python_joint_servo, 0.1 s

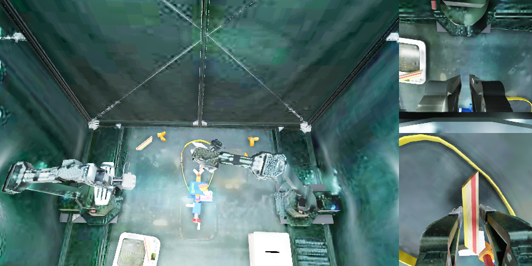R joints -21 36 -13 -13 75 122, 200 -35 35, 16 -22 -96, -74 -67 3, 17. L joints -2 -44 26 1 102 -3, 2 336 276, 1 -8 -100, 100 1 1, 10. Camera -226 20 1231, 44 -2 -90, 1 -100 2
right.servo_j([-0.359, 0.626, -0.221, -0.224, 1.307, 2.138])
right.gripper.move(0.017)
left.servo_j([-0.043, -0.762, 0.458, 0.011, 1.789, -0.060])
left.gripper.move(0.010)

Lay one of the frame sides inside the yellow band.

right.servo_j([-0.359, 0.603, -0.207, -0.226, 1.289, 2.143])
right.gripper.move(0.000)
